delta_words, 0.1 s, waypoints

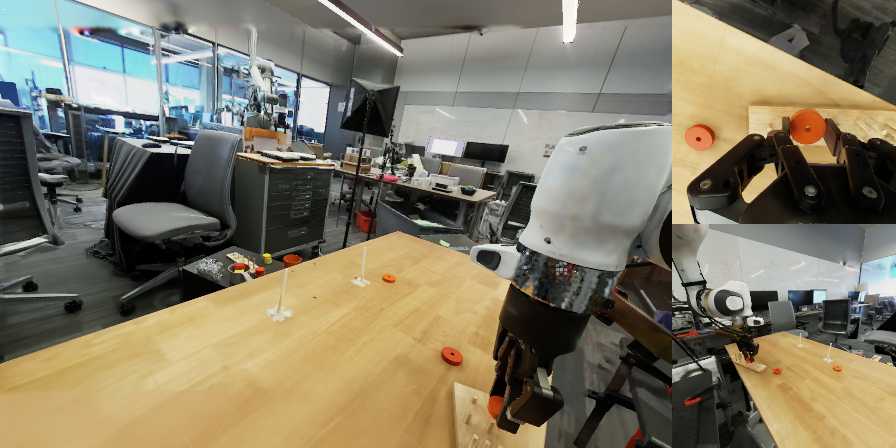R 258 300 263, 0 100 -2, -33 -2 -95, 36. Camera 359, 4 30 95, 99 -13 0

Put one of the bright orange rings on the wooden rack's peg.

R left 5 down 7 near 1 tipaway 1 close 36
